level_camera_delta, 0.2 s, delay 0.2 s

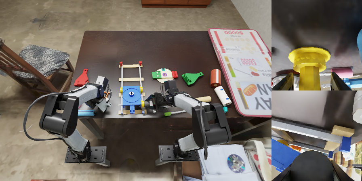R 83 778 369, -72 68 16, 6 28 -96, 40. L -269 807 399, -47 86 21, -45 -2 -89, 45. Camera 843, 1 86 51, 100 -2 0

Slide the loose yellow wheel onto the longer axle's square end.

R500500500500500500460 L496503505503499499499
